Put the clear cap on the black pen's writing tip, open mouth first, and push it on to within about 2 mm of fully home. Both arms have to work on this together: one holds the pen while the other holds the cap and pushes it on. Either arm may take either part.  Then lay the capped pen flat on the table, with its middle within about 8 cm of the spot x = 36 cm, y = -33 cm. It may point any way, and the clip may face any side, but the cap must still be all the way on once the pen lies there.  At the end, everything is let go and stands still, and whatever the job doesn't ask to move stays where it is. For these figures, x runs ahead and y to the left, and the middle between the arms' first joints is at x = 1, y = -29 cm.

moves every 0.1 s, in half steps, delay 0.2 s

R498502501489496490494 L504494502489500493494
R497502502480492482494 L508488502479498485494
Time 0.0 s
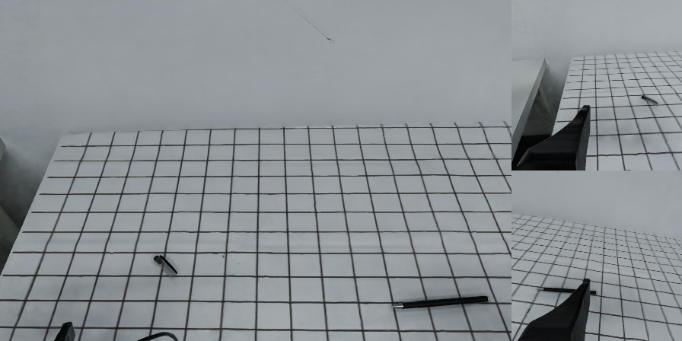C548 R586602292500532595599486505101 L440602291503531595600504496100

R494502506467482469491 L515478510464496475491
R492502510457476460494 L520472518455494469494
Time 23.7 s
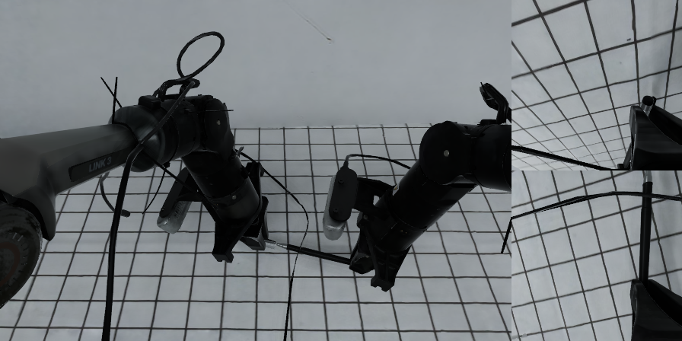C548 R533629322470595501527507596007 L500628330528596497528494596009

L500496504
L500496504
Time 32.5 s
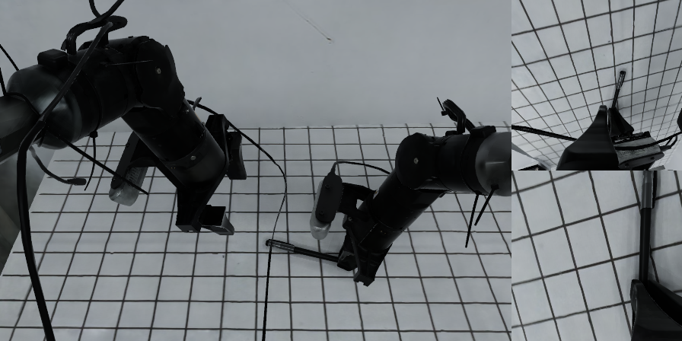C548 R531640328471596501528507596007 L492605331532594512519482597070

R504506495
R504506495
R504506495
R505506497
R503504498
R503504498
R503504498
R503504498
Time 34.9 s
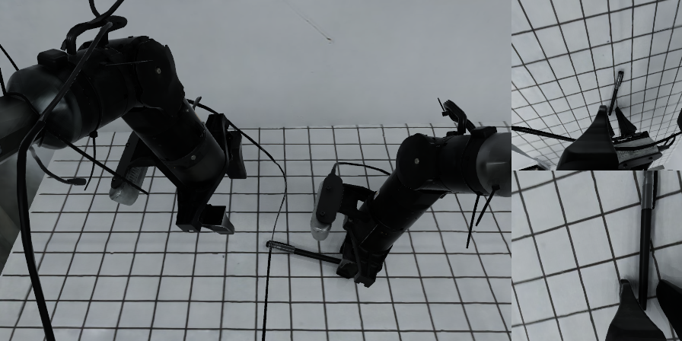C548 R531639328471596501528508596029 L492605331532594512519482597070

R524414502506504499531
R534380505513506502521
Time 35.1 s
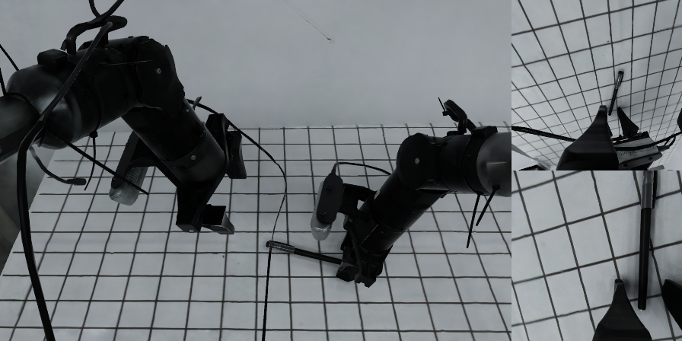C548 R532639328471596500528508596049 L492605331532594512519482597070

R538378505518508503510
R539394502518508503500
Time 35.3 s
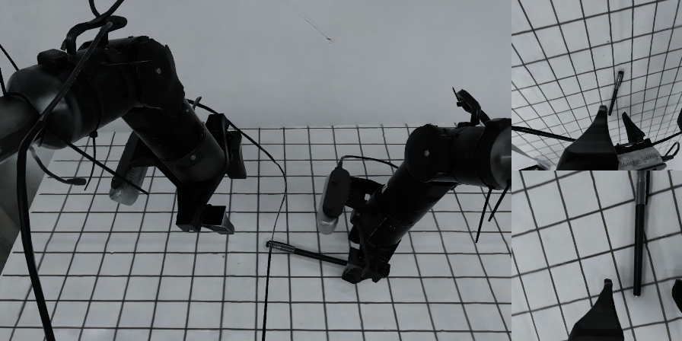C548 R535631328471596503529506595069 L492605331532594512519482597070

R525434499513506502500
R514464496505502501500
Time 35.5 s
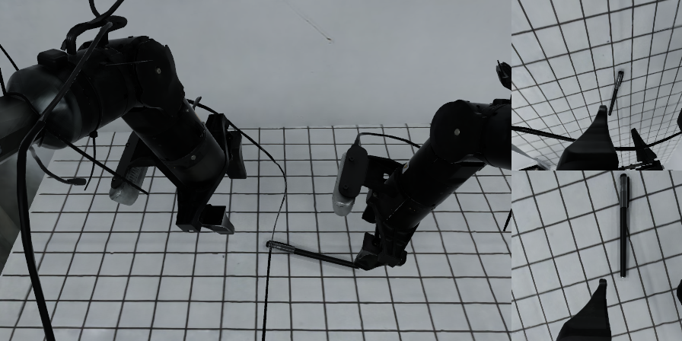C548 R537624329471595508531502595070 L492605331532594512519482597070

R502480496
R500484496
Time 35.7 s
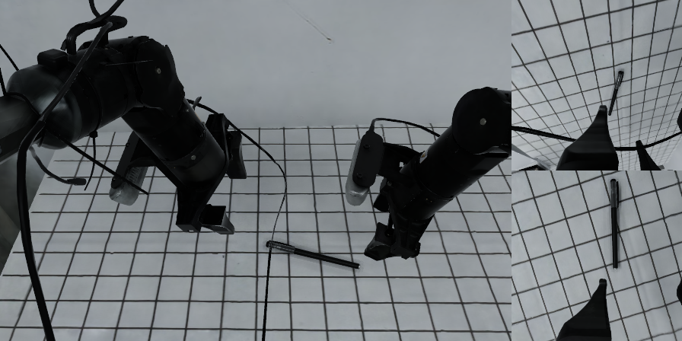C548 R540620329471595511532499595070 L492605331532594512519482597070

R496484498
R496484498
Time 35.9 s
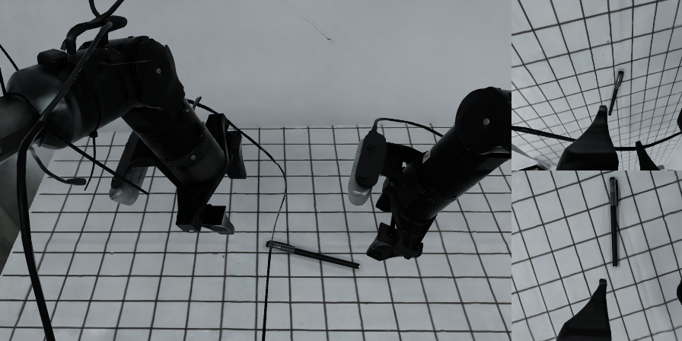C548 R540620329471595511533499595070 L492605331532594512519482597070

R496482498
R496482498
R496482498
R497482499
R497482499
R497484499
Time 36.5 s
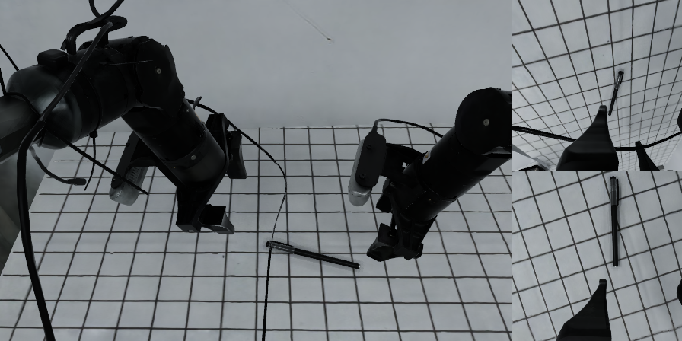C548 R540620329471595511533499595070 L492605331532594512519482597070

R496486500
R496488500
